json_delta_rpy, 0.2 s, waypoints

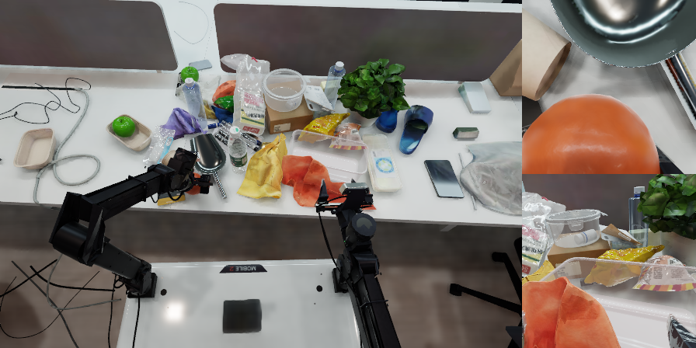R 246 -284 168, 100 7 -3, 6 -99 -10, 88. L 315 177 62, 45 -6 -89, -12 -99 0, 73. Camera -185 -37 925, 53 -2 -85, -3 -100 1

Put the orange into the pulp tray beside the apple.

{"right": {"position": {"x": 0.0, "y": 0.0, "z": 0.1}}, "left": {"position": {"x": 2.1, "y": 7.4, "z": 55.2}, "rotation": {"roll": 0.4, "pitch": -1.9, "yaw": 2.4}, "grip": 0.36}}
